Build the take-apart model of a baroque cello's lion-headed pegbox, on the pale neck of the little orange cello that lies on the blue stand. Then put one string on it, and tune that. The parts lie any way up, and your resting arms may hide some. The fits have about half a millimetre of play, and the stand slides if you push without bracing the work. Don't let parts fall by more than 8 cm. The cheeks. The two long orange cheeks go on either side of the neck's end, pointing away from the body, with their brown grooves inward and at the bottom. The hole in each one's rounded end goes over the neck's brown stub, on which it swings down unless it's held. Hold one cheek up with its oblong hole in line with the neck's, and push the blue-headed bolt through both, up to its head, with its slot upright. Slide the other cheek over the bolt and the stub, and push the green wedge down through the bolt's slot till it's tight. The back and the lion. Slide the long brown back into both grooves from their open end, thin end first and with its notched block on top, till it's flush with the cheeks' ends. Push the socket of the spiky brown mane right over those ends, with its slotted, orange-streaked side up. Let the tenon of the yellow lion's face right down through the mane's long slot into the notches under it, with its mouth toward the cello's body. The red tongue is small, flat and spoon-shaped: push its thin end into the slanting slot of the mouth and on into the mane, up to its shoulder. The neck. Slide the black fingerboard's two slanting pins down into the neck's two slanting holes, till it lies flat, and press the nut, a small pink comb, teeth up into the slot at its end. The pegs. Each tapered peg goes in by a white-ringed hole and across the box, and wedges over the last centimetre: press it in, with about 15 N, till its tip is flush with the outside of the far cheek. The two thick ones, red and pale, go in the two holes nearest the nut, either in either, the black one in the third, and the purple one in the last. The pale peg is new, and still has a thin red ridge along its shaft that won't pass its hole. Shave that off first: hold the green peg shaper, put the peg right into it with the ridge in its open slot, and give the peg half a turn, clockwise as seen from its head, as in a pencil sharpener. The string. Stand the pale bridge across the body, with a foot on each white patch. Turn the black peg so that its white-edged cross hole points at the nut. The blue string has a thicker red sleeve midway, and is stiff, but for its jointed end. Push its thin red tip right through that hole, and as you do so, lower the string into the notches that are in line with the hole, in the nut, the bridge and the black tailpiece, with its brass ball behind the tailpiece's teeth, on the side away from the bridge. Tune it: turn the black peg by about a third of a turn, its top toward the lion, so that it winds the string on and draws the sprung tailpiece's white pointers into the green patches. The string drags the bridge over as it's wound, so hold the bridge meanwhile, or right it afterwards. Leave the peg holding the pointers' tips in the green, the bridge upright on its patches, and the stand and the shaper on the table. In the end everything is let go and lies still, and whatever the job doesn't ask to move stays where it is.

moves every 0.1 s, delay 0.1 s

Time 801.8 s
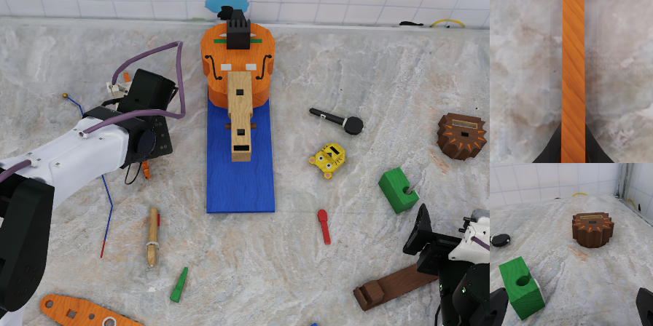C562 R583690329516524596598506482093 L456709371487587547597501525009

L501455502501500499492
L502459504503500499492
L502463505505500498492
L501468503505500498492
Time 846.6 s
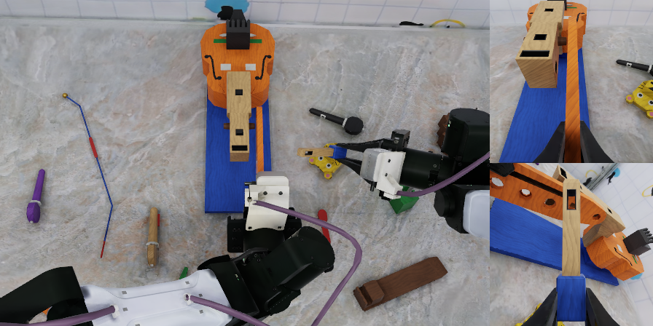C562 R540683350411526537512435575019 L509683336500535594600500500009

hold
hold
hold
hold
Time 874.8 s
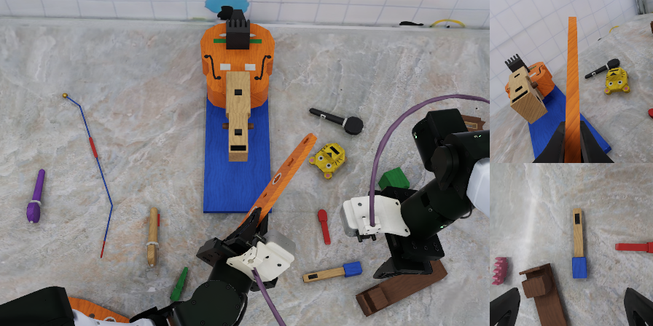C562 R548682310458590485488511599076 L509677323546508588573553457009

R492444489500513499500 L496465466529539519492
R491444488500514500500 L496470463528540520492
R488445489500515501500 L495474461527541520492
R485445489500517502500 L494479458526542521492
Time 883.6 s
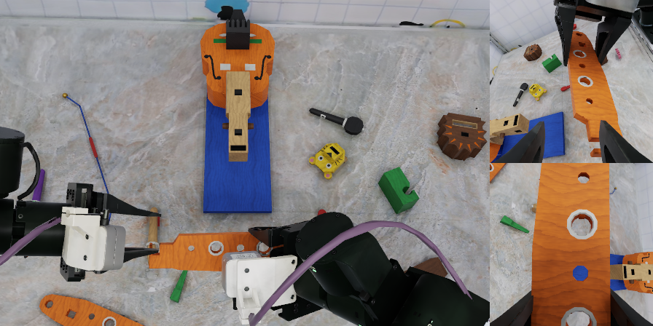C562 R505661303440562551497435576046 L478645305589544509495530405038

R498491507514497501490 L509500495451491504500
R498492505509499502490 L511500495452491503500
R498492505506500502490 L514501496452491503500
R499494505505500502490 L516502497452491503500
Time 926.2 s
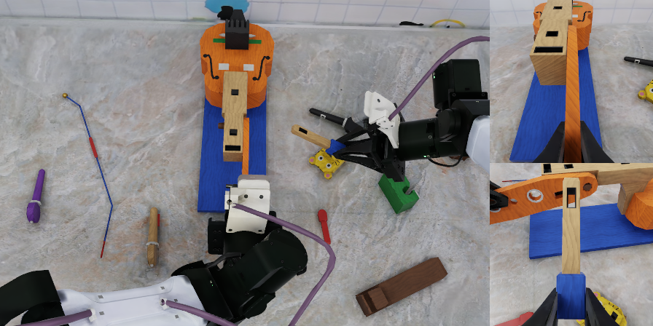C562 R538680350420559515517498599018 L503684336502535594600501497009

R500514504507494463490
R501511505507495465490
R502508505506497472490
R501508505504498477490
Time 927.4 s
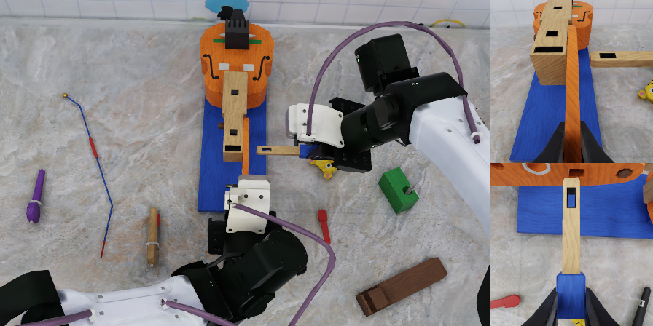C562 R528682350449585516500482598019 L503684336502535594600501497009

R499509507498503498490
R499508507499502498490
R499508507499502498490
R499508507499502498490
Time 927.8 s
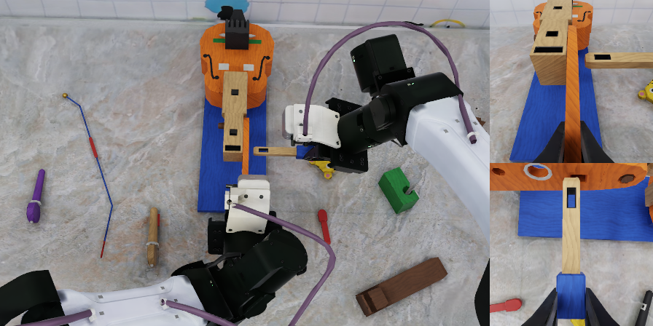C562 R527683350450585515501483599019 L503684336502535594600501497009

R499507506
R499504504
R499500503
R499498502
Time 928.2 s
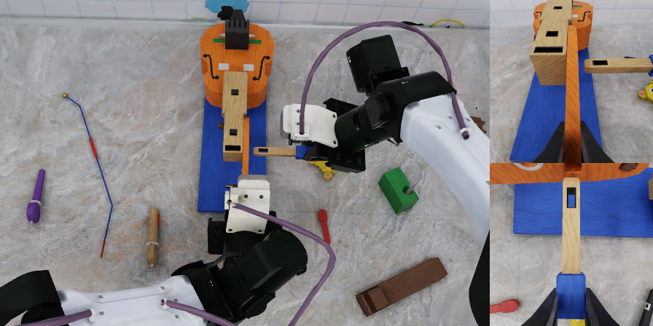C562 R527684351452586515502484599019 L503684336502535594600501497009

R500499502
R500500501
hold
R497500500
R494500499
R494500499
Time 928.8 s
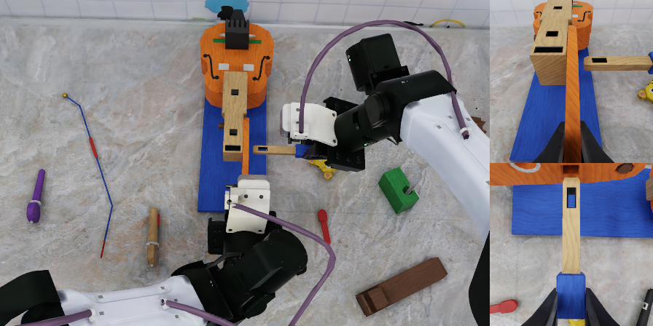C562 R527684351452586515502484599019 L503684336502535594600501497009

R496500500
hold
R500500502
R501500502
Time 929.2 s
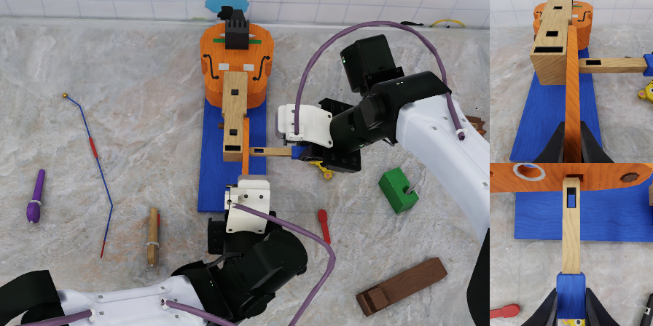C562 R526684351451586515502484599019 L503684336502535594600501497009

hold
hold
R503500502
R505500503
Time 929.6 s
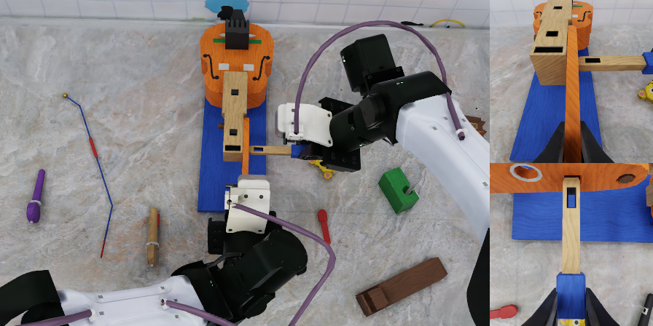C562 R526684351451586516502483599019 L503684336502535594600501497009

R504499502
R502499501
R502498501
R502498501
R502499500
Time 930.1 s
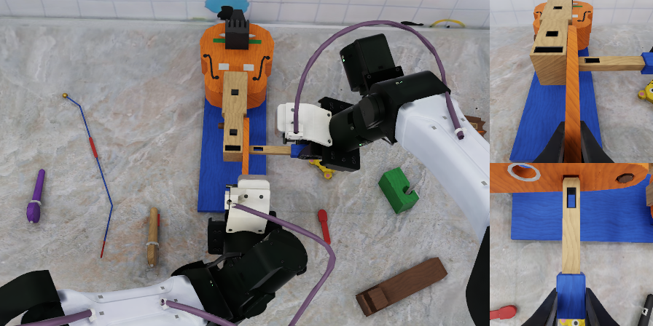C562 R525684352451586516502483599019 L503684336502535594600501497009

R502500499
R502500499
R502500499
R502500499
R502500498
R501501498
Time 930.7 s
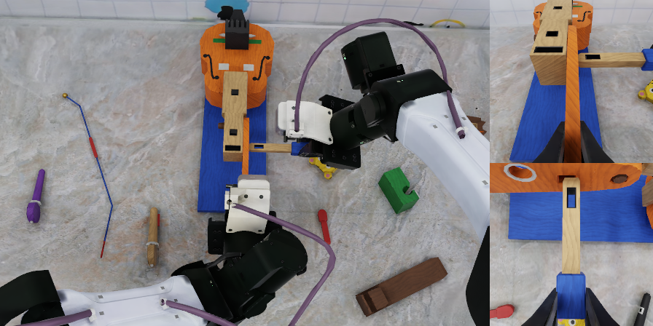C562 R526684352451586516502482598019 L503684336502535594600501497009

R500501498
R500501498
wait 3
R497501498
R495501496
R494501496
R493501496
R494501496
R496501497
R496502497
R496502497
R496501497
R497501497
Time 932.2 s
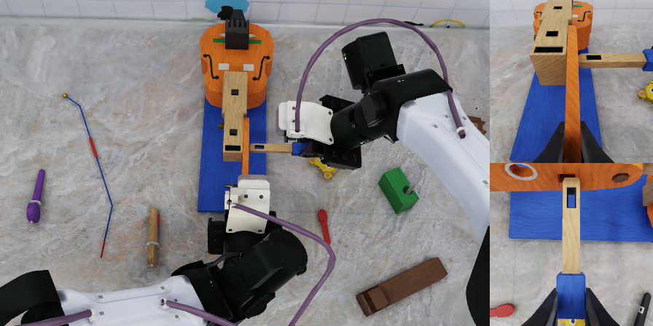C562 R526684352451586516502483598019 L503684336502535594600501497009

R497501498
R497501498
R497501499
R498501499
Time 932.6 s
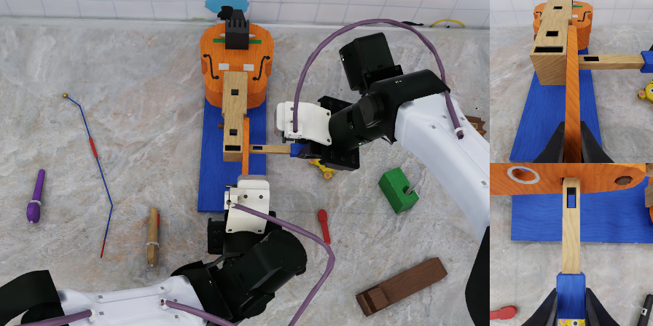C562 R525684351451586515502484599018 L503684336502535594600501497009

R498501501
R497501501
R492501501
R487501501
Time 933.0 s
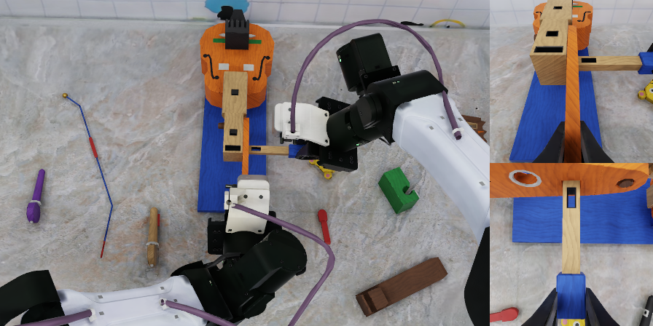C562 R524684351452586515503484599019 L503684336502535594600501497009

R488501502
R491501502
R495500502
R496500502
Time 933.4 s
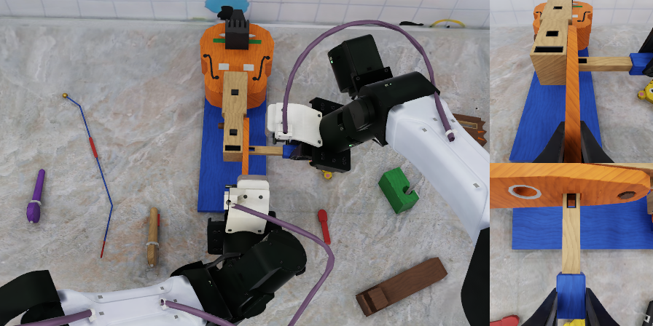C562 R522684351452586516503484599019 L503684336503535594600501497009

R497500502
R497500502
R497500502
R497500502
R497500502
R498500502
R498500502
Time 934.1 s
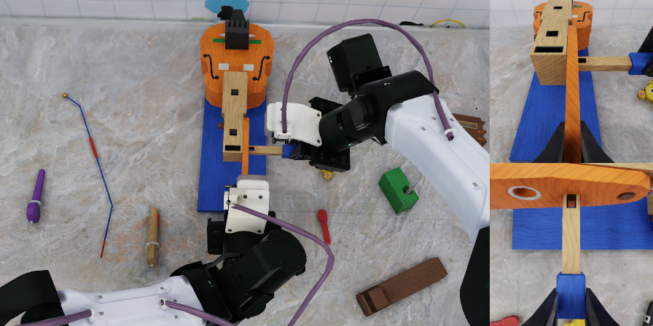C562 R522684351452586515503484599018 L503684336503535594600501497009

R498500501
R498500501
R498500501 L500500500500500500514
R498500501 L500500500500500500509
R498500501 L500499500500500500507
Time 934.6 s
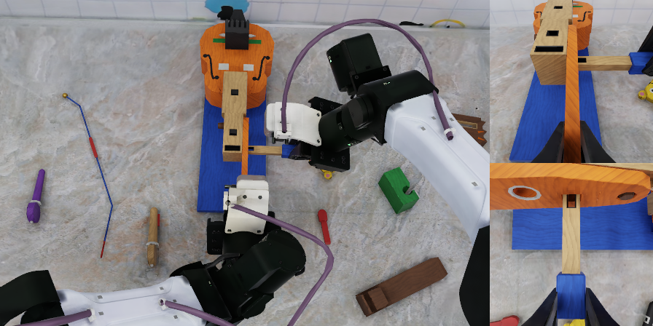C562 R522684351452586515503484599019 L502685335502536593600503497019

R498501501 L503495502
R498500501 L504494502501500497500
R498500501 L504494502501500497500
R498500501 L504494502501500497500
R498500501 L504494502
R498500501 L504494502
R498500501 L500492490501498499500
L496491478500496500500
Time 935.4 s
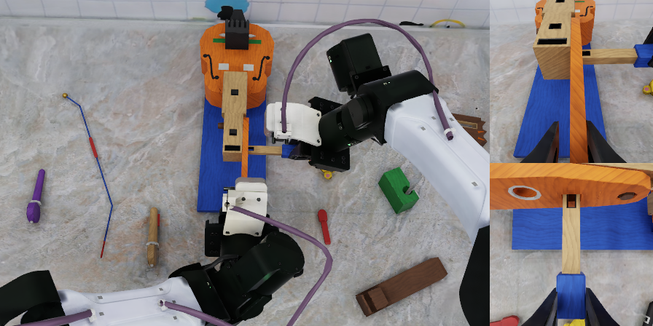C562 R522684351452586515503484599019 L502685335502536593600502497018

R498500501 L493488466500496501500
R498500501 L493488458500497501500
R498500501 L491489457500497502500
R498500501 L488492457500496503500
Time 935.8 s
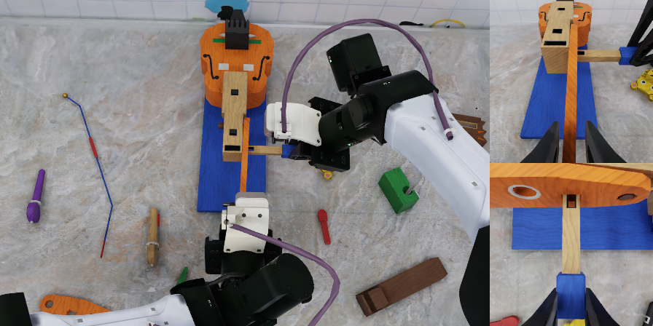C562 R522684351452586515503484599019 L503679324503535594600499497018

L485496457498498503500
L485496457496500502500
R498500501 L481504476486503494500
L477514493477505487500
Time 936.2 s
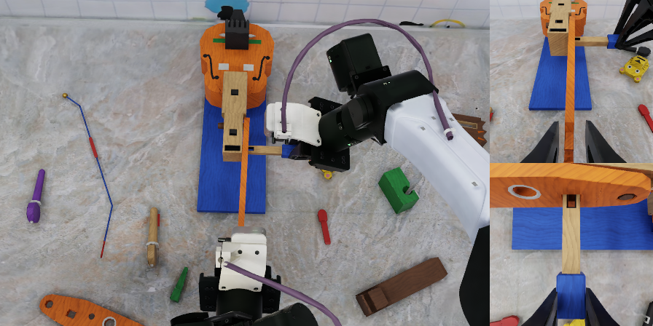C562 R522684351452586515503484599019 L501674312509541591600493494018

L476528510469507482500
L480540517465509481500
L488548524464511481500
L496551528464513479500
